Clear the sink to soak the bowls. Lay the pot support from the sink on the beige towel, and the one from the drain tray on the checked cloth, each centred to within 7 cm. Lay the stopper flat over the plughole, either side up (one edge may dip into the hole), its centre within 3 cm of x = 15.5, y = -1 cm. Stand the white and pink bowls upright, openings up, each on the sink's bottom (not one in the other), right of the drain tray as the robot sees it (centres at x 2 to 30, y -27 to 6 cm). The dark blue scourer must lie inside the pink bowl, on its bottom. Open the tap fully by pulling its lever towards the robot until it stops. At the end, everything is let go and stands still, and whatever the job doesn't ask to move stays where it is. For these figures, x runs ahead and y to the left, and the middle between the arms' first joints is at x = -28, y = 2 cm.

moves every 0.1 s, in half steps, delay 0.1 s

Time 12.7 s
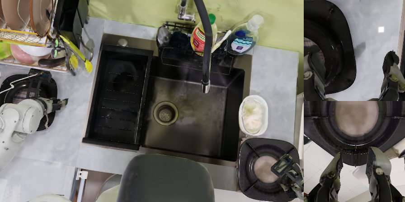C577 R623767239482595524577499564040e617683155 L415768316514586549598496478092e372714216

R464472561541498537500e496524488 L636466538549524489480
R464474560539498537500 L637468540549524487487
R462472562539498537500 L637474542546524486483
R460470564541496537500 L638476548544524482489
R462470564541496537500 L636480552539522478486
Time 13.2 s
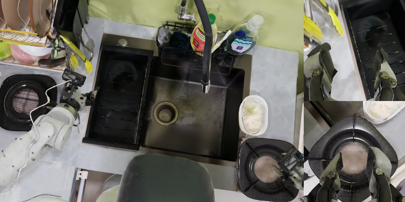C577 R612761256452569554575500566040e617691153 L448760327535553577590502457063e376722222

R460470562541496537500e519538520 L637484556537522475491
R477484536523498523500e514508516 L635488558537522473489e588608536
R495502507503500508500 L630492561534520471493e599596541
R504504499 L630496561532520471490
L628496563533520473493
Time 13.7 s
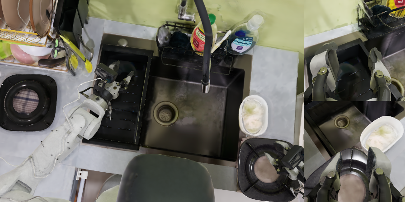C577 R605757266440546565573500568040e620698156 L482757341559514579580500440046e395747231

L576498538518512483500
Re500486502 L522500515503502495500
Re500486502 L499496506
L500496502
L500496502
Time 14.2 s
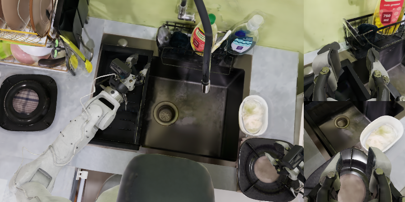C577 R605757266440545565574500568040e620696156 L495758347565500576576499435041e407753238

L500496502
L500496502
hold
hold
hold
hold
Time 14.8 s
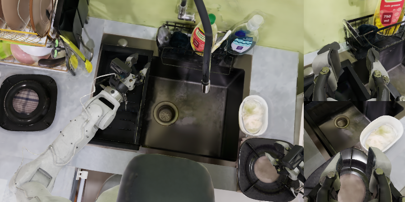C577 R606757266440545565574500568040e620696156 L495757348565500576576500435041e408753239

L512500512475494495500
L522500527450488491500
L531482532448486487500
L529482534448486489500
L529484534446486489500
L527484537446484489500
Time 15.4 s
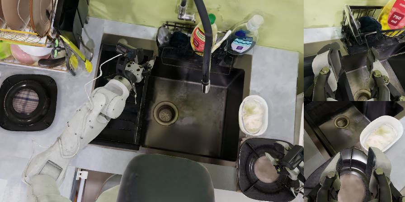C577 R606757266440545566574500568040e620696156 L500759354557531576581467452041e417754247

L527484537446484487495
L529486536446486487495
L516486526471492494500
L504488514494496499500
L496502503e508504497
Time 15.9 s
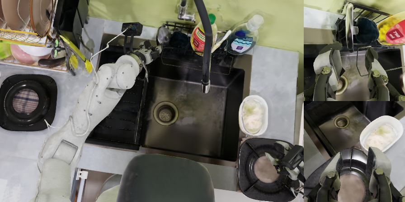C577 R606757266440545566574500568040e620696156 L506757361553555565582447478036e431748262

hold
hold
L498506500
L498504500
hold
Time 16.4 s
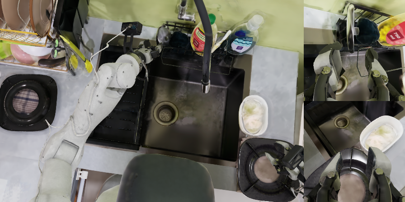C577 R606757266440545566574500568040e620696156 L506757361553555565582447479036e432748262

hold
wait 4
L506502517500502498500
L513504533
L514500542500502498500
L516498542
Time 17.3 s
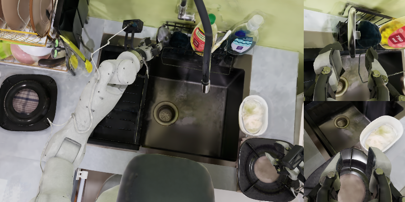C577 R606757266440545566574500568040e620696156 L507759365554555564581446478036e434747264

L511500537502502498500
L514500528
L513502520500500502495
L516500516501500504495
L506502511503500506477
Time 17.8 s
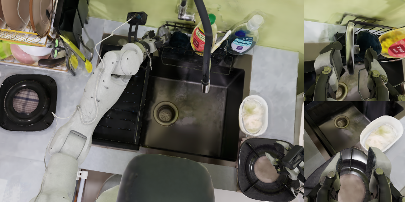C577 R606757266440545566574500568040e620696156 L511760372555555563581446477034e439744268

L495504507503500506479
L493502505502500502476
L497498505502500500486
L496498503500498500488
L496498503500498500488
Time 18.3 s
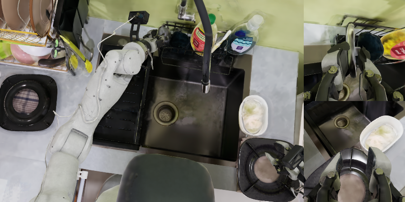C577 R606757266440545566574500568040e620696156 L511761373554556563582449476013e439743269

L496498503500500500488
L496498503
hold
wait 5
L492476503
L486454504
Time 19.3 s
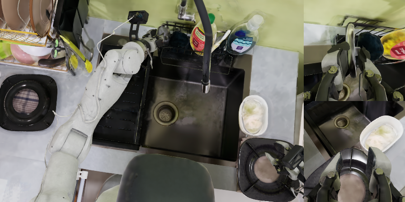C577 R606757266440545566574500568040e620696156 L510760373554556563582449476013e439742269

L483438506
L484438504
L481434497
L476430487
L482432446504508512490
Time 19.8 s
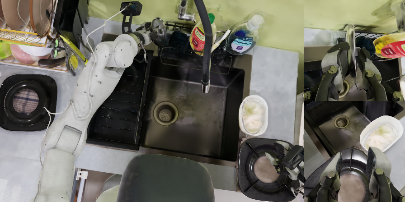C577 R606757266440545566574500568040e620696156 L504746373553557563582449476013e434738272

L491440406507516523490
L508450380511524533490
L514460369509528537490
L524498369509528537490
L527534377509526537490
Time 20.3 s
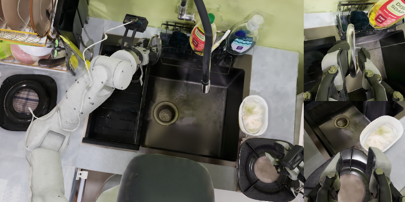C577 R606757266440545566574500568040e620696156 L503734348548566558587471461013e423734273

L534582392505522534490
L537602414504518528490e489504493
L535620418502516526490e497510492
L533620421504516526490
L535620418501516524490
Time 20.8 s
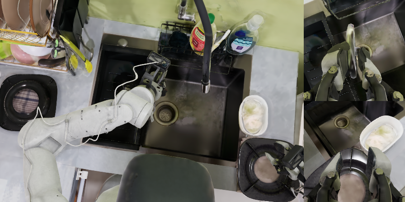C577 R606757266440545566574500568040e620696156 L511754326537575555585497447013e420734272

L537622416499516524490
L533624433500518526490
L529626446500518528490
L518626471502518532490
L515624490503520534490
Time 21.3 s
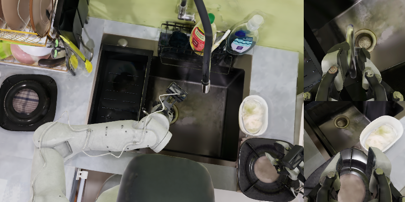C577 R606757266440545566574500568040e620696156 L519783312526581553575518436013e428740269

L507618509503518534490
L506612517502518532490e555522486
L503610522502518532490e560522484
L503614520502516532490
L501570508501510520490
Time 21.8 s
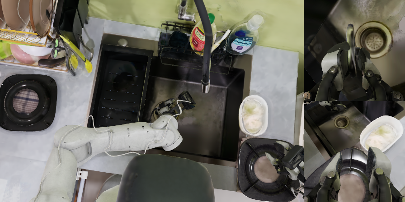C577 R606757266440545566574500568040e620696156 L522811317511584553555539426013e441744268

L501524496499504508490
L503504494
L505502493
L503502495
L503502495
L503502495
L501500496
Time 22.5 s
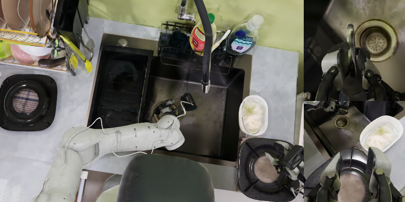C577 R606757266440545566574500568040e620696156 L522817317507585553550543425013e446745267

hold
hold
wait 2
L500512500
L502520502
L504526499
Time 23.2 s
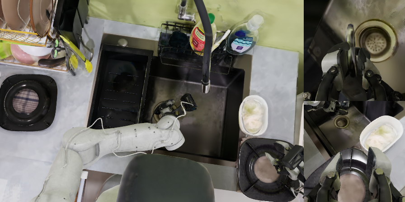C577 R606757266440545566574500568040e620696156 L522818317507584553550543425013e447745266

L504524499
L501528492493494505531
L500532486487490510531
L504532485487492510536
L502534488489492510518
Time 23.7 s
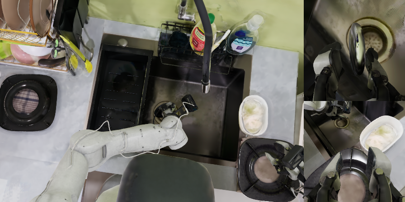C577 R606757266440545566574500568040e620696156 L523825316502587549551541425042e453746264

L499534490491492509517
L499534492491494507511
L504530485491494507512
L509526479493494507507
L510514483495496505500
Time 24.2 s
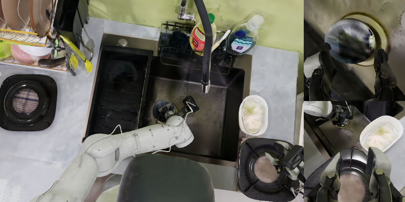C577 R606757266440545566574500568040e620696156 L524833313492590542552540424067e462746261

L501506494
hold
hold
hold
L493488509500500498481
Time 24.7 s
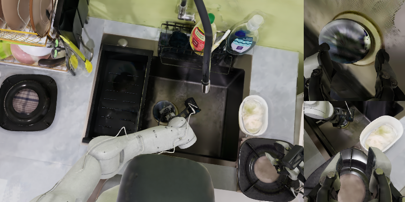C577 R606757266440545566574500568040e620696156 L524834312490591540552539424069e465746260

L485474520500500498481
L480466531502500500468
L482466533502500500478
L481478535500500500470
L477488539500500500480
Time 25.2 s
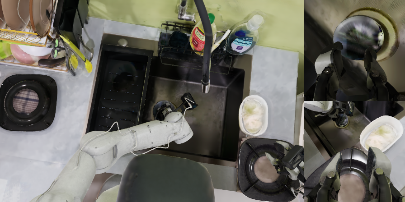C577 R606757266440545566574500568040e620696156 L520829317490591540552539424028e460745263

L477500538502500500476
L477508536502500500485
L485518520
L493522511
L502526500
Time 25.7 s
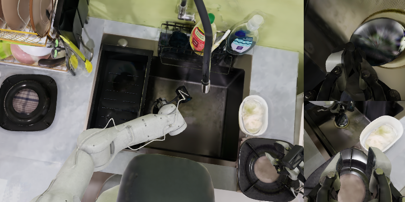C577 R606757266440545566574500568040e620696156 L515831324490591541552540424000e459744265

L501528496
L500528498
L500528498
L503518492
L506508485
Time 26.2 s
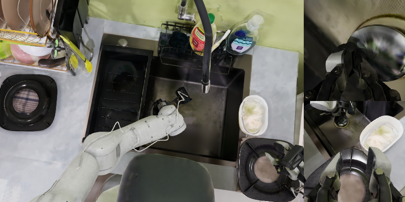C577 R606757266440545566574500568040e620696156 L515837324491591541552540424000e463745262

L508504483
L509504481
L506490487
L501478494
L500470502
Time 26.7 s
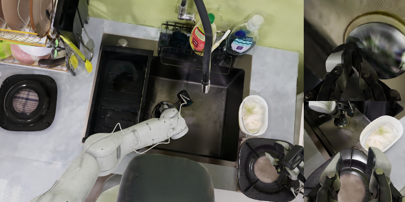C577 R606757266440545566574500568040e620696156 L517836321490591540552539424000e463745261

L501466506
L503476506
L501490506
L501496504
L499496504
